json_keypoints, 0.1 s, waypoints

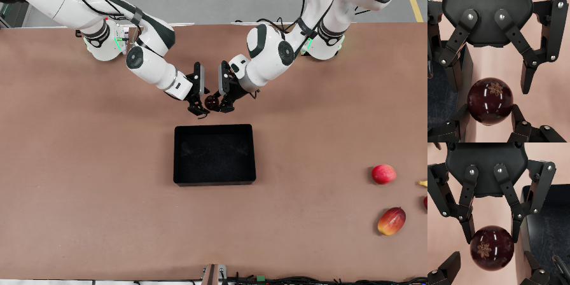R 366 -15 165, -1 58 -82, 100 2 0, 85. L 365 19 162, 2 -57 -82, -100 -3 0, 58. Camera 846 30 1064, -33 -2 -94, -1 100 -2
{"right": {"points": [367.4, -84.7, 262.8, 313.6, -16.2, 165.0, 418.4, -14.1, 165.0]}, "left": {"points": [362.7, 87.3, 260.9, 326.2, 17.5, 162.4, 403.8, 20.1, 162.4]}}

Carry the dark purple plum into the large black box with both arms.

{"right": {"points": [369.0, -84.2, 262.1, 314.1, -15.7, 164.9, 419.1, -12.7, 164.5]}, "left": {"points": [363.4, 87.5, 260.9, 346.3, 18.2, 162.6, 384.3, 19.4, 162.5]}}
